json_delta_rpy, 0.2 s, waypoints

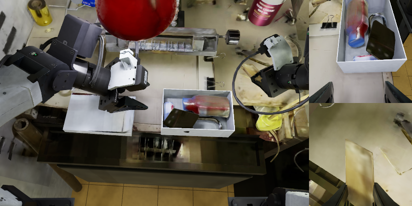R 334 -289 125, 47 28 -83, 48 -88 -2, 27. L 249 20 194, -2 -81 -58, -100 6 -5, 54. Camera 3 1 705, 40 -1 -91, -1 -100 1

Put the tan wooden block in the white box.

{"right": {"position": {"x": -33.5, "y": 43.6, "z": 73.3}, "rotation": {"roll": 3.0, "pitch": -3.0, "yaw": 17.1}, "grip": 0.17}, "left": {"position": {"x": 25.2, "y": 75.5, "z": 7.0}, "rotation": {"roll": -5.2, "pitch": 10.0, "yaw": 13.3}}}
